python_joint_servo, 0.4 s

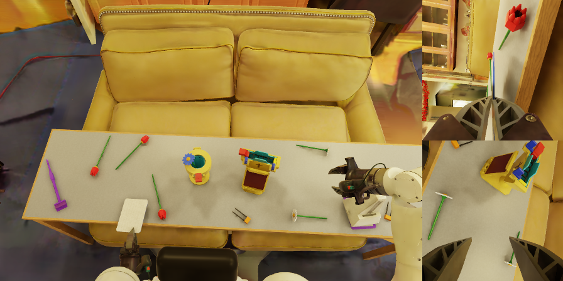R joints 61 11 -43 -92 15 -23 89, 386 -430 468, 33 37 -87, 87 24 43, 43. L joints -32 47 114 -103 39 22 63, 231 287 249, 99 9 -12, -11 -15 -98, 2. Camera 12 -34 1450, 46 2 -89, 4 -100 -1
right.servo_j([1.073, 0.185, -0.750, -1.600, 0.258, -0.396, 1.561])
right.gripper.move(0.043)
left.servo_j([-0.563, 0.817, 1.993, -1.804, 0.678, 0.376, 1.096])
left.gripper.move(0.002)

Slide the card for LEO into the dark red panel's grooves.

right.gripper.move(0.044)
left.servo_j([0.102, 0.404, 1.374, -2.312, 0.219, 0.038, 0.859])
left.gripper.move(0.000)
